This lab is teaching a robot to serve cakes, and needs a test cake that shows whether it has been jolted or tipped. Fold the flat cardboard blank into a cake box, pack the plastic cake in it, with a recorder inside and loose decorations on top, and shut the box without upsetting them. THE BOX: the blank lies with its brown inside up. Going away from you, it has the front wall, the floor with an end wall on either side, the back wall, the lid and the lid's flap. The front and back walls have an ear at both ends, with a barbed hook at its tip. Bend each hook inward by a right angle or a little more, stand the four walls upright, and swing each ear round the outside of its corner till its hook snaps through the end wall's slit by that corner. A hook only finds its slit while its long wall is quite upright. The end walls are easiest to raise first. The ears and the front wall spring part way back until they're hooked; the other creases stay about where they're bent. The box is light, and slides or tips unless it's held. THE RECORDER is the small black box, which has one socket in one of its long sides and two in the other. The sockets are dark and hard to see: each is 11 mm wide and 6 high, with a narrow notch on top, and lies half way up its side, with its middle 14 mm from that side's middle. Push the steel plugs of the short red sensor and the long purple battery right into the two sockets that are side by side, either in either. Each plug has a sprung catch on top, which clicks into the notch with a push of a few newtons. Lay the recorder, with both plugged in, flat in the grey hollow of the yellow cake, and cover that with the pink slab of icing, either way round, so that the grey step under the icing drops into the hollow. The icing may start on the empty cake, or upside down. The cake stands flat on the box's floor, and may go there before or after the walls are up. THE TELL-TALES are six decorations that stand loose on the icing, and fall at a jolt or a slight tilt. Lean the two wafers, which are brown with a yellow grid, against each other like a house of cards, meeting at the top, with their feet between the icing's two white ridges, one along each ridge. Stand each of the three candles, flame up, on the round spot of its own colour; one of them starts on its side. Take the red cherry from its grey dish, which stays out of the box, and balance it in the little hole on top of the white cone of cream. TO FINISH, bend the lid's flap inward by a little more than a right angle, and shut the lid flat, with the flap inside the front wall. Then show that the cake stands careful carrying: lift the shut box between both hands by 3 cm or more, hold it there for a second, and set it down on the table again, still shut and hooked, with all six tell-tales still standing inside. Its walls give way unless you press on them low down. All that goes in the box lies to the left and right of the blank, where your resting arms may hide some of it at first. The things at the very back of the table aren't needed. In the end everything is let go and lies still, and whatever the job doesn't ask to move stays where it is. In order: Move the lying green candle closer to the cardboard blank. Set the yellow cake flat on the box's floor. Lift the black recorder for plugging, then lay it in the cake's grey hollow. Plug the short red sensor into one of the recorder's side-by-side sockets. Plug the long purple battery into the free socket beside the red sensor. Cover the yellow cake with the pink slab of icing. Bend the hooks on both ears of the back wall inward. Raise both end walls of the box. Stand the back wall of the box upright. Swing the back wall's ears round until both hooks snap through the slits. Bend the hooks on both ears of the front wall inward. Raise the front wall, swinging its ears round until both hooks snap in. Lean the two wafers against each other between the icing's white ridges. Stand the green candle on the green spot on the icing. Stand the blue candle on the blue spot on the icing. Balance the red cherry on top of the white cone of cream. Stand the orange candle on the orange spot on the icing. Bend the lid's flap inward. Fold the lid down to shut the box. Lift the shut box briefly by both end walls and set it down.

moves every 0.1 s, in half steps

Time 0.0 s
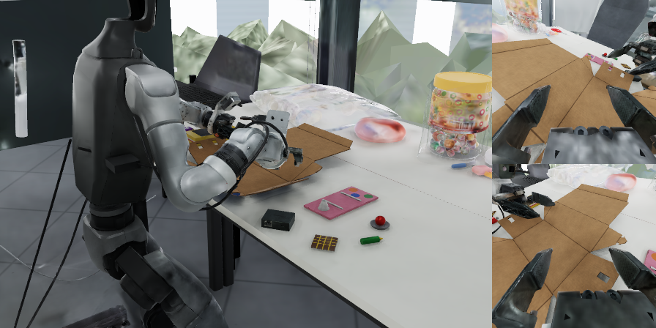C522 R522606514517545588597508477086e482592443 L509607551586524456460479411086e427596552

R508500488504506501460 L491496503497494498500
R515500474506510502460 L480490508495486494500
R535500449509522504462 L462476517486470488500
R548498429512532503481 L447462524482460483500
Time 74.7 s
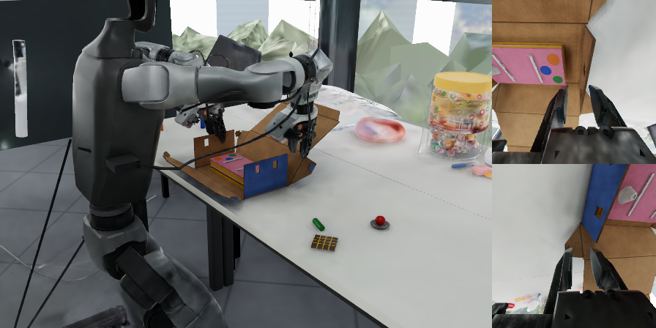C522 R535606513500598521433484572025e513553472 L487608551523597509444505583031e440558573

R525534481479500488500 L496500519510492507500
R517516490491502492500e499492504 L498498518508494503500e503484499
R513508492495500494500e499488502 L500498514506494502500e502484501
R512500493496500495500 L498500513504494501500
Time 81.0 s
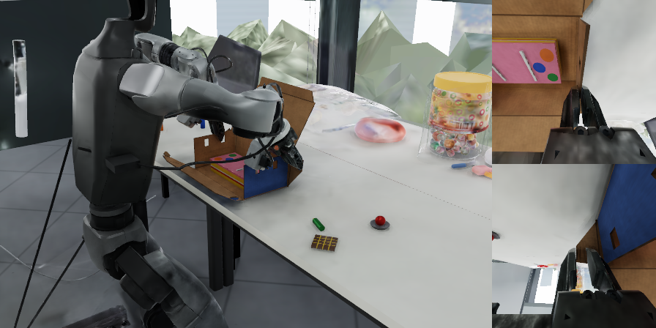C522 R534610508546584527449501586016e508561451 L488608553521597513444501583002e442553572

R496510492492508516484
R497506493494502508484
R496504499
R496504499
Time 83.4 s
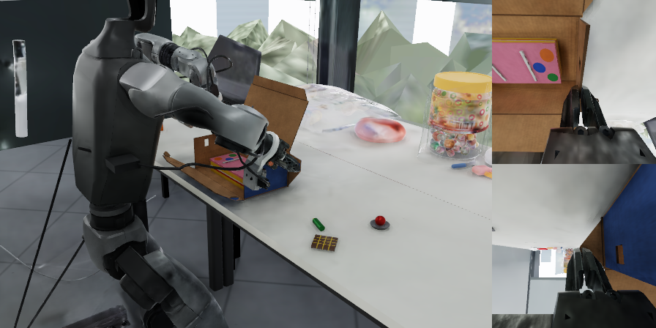C522 R533610506565563542445500584003e503564443 L488608553521597513444501583002e442553572

R496504499
R497502501
hold
hold
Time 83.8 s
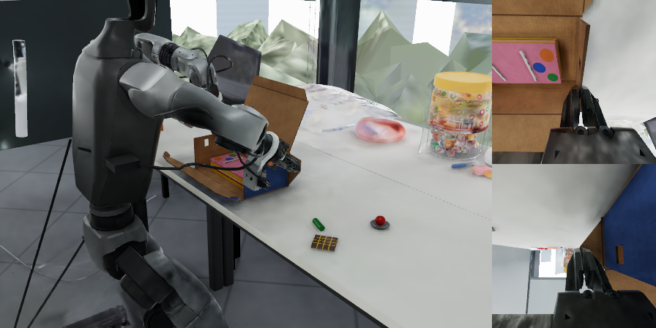C522 R533610506565563542445500584003e503565443 L488608553521597513444501583002e442553572

R497502501499500502520 L499500497500500500528
R497502501499500502520 L499500497500500500528
R504494501503502499513 L504498491497502498519
R509490501 L506496492495504497500
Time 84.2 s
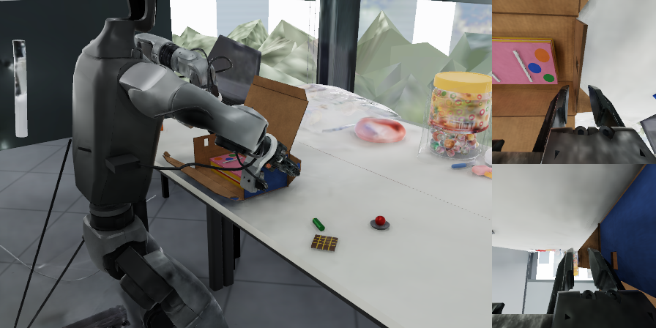C522 R532611506563565542444501583021e503565443 L487608554519597514443499582028e442553572

R509490501 L505496493
R507494500 L503498495
R504496501
R504498501
hold
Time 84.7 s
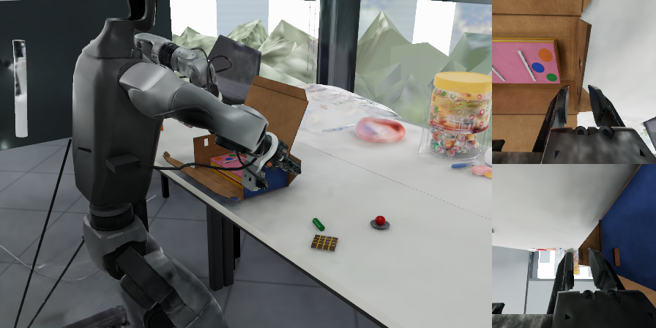C522 R533611506564564543444500583021e503564443 L488608553521597513444501583029e442553572

R495488494 L503490499504510501539
R485478490 L505482503506518502539
R476450496491488503500 L512470511513536502524
R473430504479478505500 L517462514518550502506
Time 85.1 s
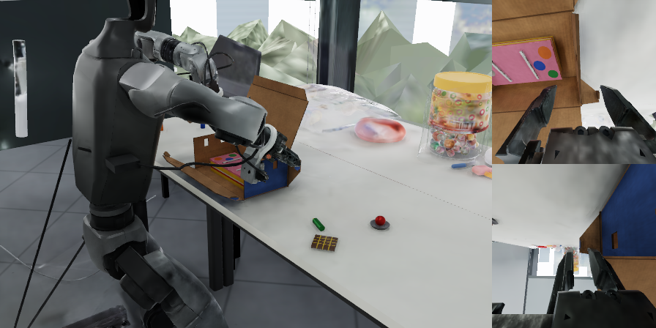C522 R532603506564564543442503581021e503559443 L490604554522596514457497590066e443550572

R473422515456460511540 L521464519525568505500
R468430522439446519540 L523472523530578506500
R473478518429442526530 L519490525530574506500
R477526509425444529512 L516502526527564506500
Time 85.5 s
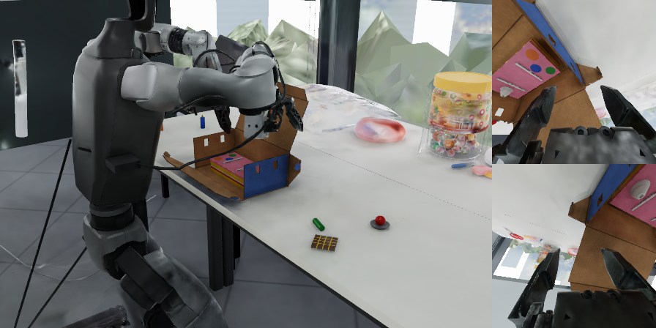C522 R528590513545580539418520554064e508550452 L494600556528595517501482598066e447547570

R486566500433454524500 L516514523519540504500
R495576497444462518500 L514524519512520501500
R509564494466480508500 L510516514506506499500
R518544495480492501500 L506504509
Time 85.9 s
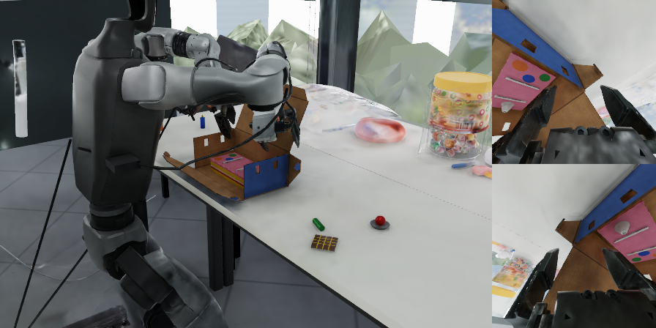C522 R526601514529593522407522528066e512553465 L495604558529594518514477596066e449549569

R513524495491500499500 L504498505
R507510497 L502498504
R505504496 L502498504
R504502498 L502498504
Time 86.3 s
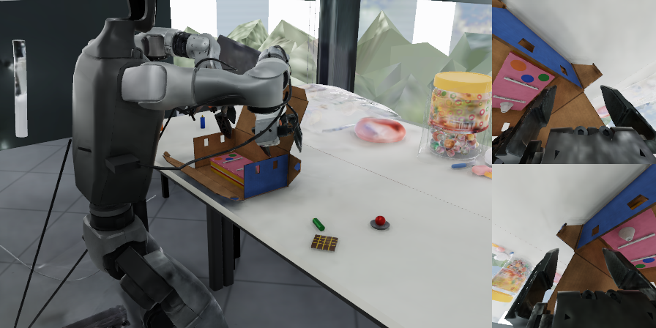C522 R527603514529594520407523528066e513554466 L496603558529594519514477596066e449549569

R504502498
hold
hold
hold
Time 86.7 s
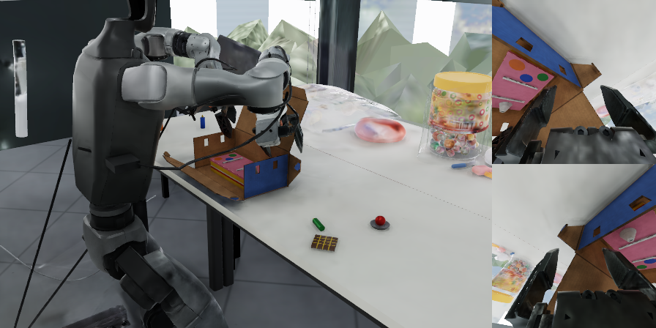C522 R527604514529594520407523528066e513554467 L496603558529594519514476596066e449549569

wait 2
R503512502 L505514503500498500500
R508524506 L511526505498494499500
R511534505503504499500 L512534508497488498495
R514532507506506499500 L510532510495486497495
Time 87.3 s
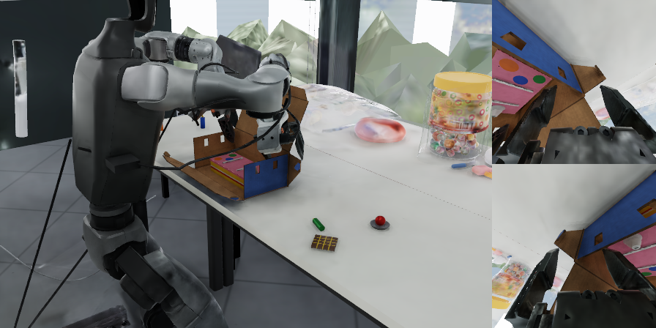C522 R528609514529594519407523528066e513556467 L497607559529594519510477597064e450551569

R511520505504506498500 L505522506497488498500
R500502500504510501485e500494493 L496508499497488498488
R492494494505514503485e500488486 L487498494495486497488
R483494489505514506492 L479498488492486497494
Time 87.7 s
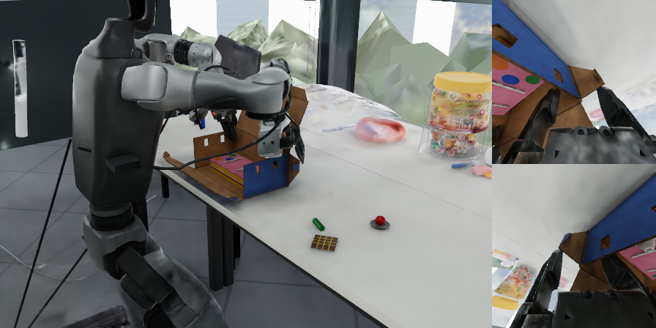C522 R530609513531593519409523535052e513557466 L497608561530593521502477597052e449553569

R480498494505510506500 L483498486493490500500
R479498495504508505487 L484500484493492500487
R479498495504508505487 L485500483493492500487
R475498495504506508493 L483500479493492500492
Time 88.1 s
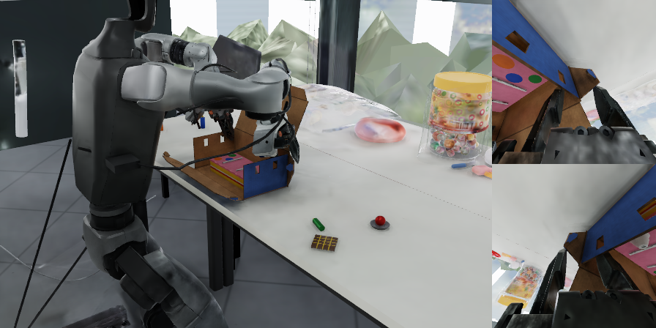C522 R528608512533593519412523541040e512556464 L495607560530593523496478597040e447553570

R475500498503504507500 L486502478492494502500
R481502499501502506500 L490504483492496502500
R486504500 L492504487493498503500
R488504499 L493506488
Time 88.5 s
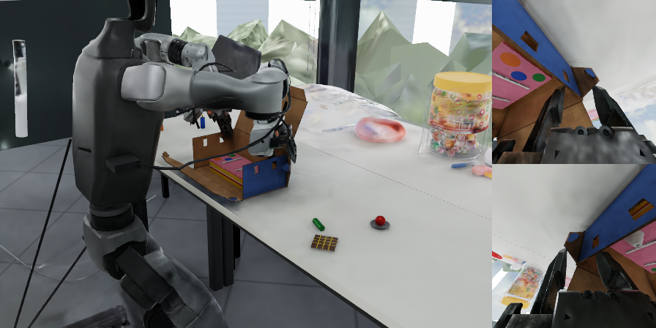C522 R527608512532593519412522543040e512556463 L494607559530593522493479598040e446553571

R490504500 L492506490
R490504500 L494506491
R490504500 L494506491
R493504500 L497504493
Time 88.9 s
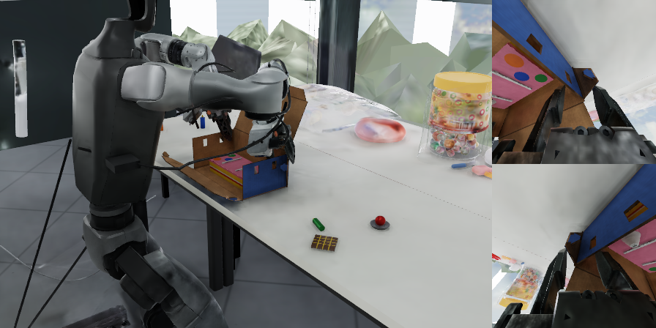C522 R526608512531593519412520543040e512556463 L494607558530593521493480598040e446553571

R496502499 L498502496
hold
hold
hold
hold
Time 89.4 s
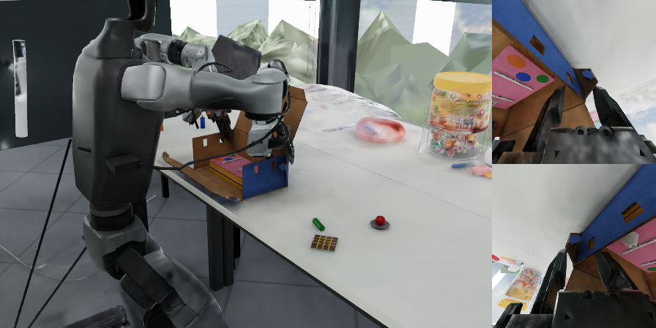C522 R525608512530593519412520543040e512556463 L494607558529593520493481598040e446553571

R499498502503508502491 L498500496497492498492
R496498502507516505491 L498500492495482494492
R494496505510528507488 L500498490491470492488
R494494505514536507492 L503494492490464490491
